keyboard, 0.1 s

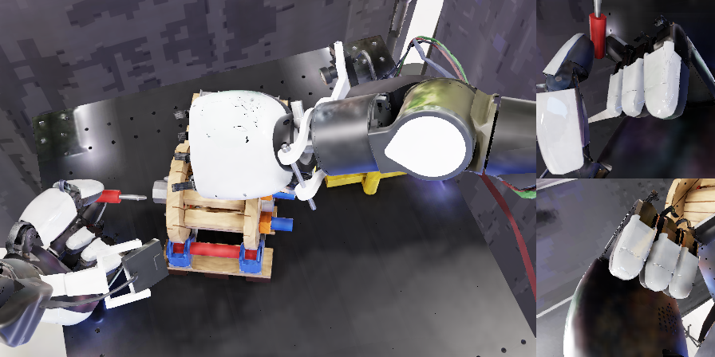R -14 567 322, 0 100 0, 100 0 -10, 11, tips 33 88 69, 33 51 73, 25 75 6, 39 75 -6, 52 74 -22. L -185 602 316, 8 13 99, 0 99 -13, 11, tips 23 -86 66, 22 -48 68, 23 -72 9, 39 -70 -3, 56 -67 -12. Camera 698, 0 87 49, 100 0 0

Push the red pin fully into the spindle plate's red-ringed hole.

R> x11 L> d2 x11
